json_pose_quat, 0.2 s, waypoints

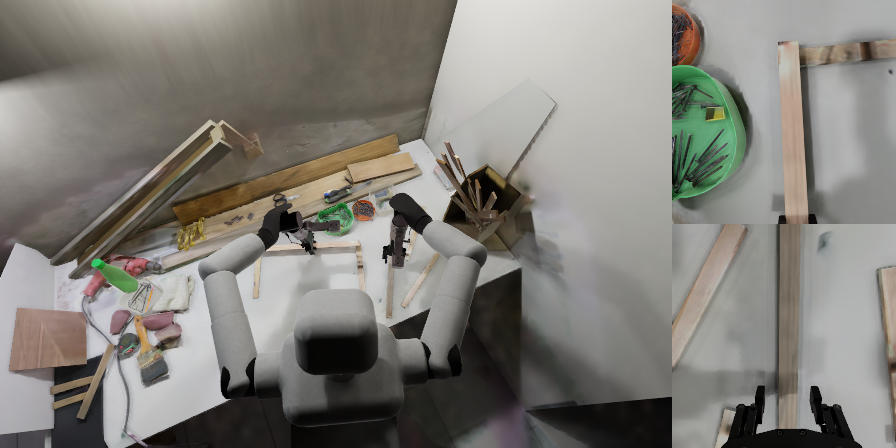R 437 -249 44, -27 6 -96, 21 98 0, 44. L 533 62 46, 10 -28 -96, -99 3 -11, 21. Camera -118 2 1311, 51 -3 -86, -9 -100 -2
{"right": {"position": [0.437, -0.249, 0.044], "rotation": [0.138, -0.105, -0.985, -0.013], "gripper": 0.044}, "left": {"position": [0.533, 0.062, 0.046], "rotation": [0.062, 0.682, -0.716, 0.135], "gripper": 0.021}}

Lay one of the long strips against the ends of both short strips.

{"right": {"position": [0.437, -0.248, 0.041], "rotation": [0.139, -0.103, -0.985, -0.015]}, "left": {"position": [0.544, 0.057, 0.042], "rotation": [0.059, 0.681, -0.717, 0.137], "gripper": 0.008}}
